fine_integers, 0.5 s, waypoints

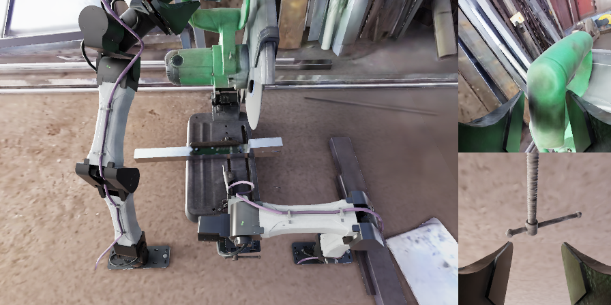R -2 -16 140, 12 2 -99, 6 -100 -1, 59. L 458 96 611, 37 -82 45, -79 -53 -31, 49. Camera -121 23 910, 50 -2 -86, -3 -100 1
-173,-1577,14023,-31218,-967,-1864,5905,45798,9581,61074,10062,-9425,20570,4874

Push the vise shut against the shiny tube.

2451,-883,13320,-31175,-663,-3808,5962,46832,9470,60140,10318,-9181,20396,8018
